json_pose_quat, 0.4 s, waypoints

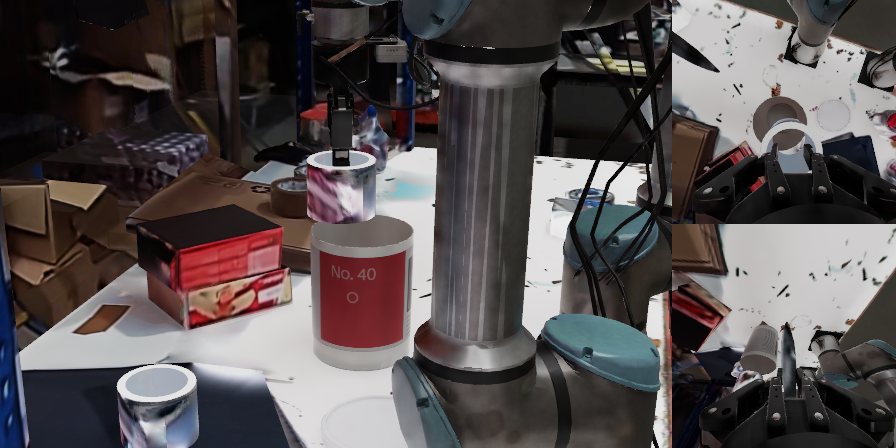R 256 -403 330, -8 64 -76, -99 -13 0, 25. L 366 -162 297, 0 0 -100, -30 95 0, 45. Camera 6 1125 670, 26 -91 -33, -96 -27 0
{"right": {"position": [0.256, -0.403, 0.330], "rotation": [0.229, -0.706, 0.618, 0.259], "gripper": 0.025}, "left": {"position": [0.366, -0.162, 0.297], "rotation": [0.002, 0.151, -0.989, 0.002], "gripper": 0.045}}

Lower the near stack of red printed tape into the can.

{"right": {"position": [0.256, -0.403, 0.329], "rotation": [0.229, -0.706, 0.618, 0.260], "gripper": 0.000}, "left": {"position": [0.365, -0.185, 0.296], "rotation": [0.002, 0.162, -0.987, 0.002], "gripper": 0.085}}
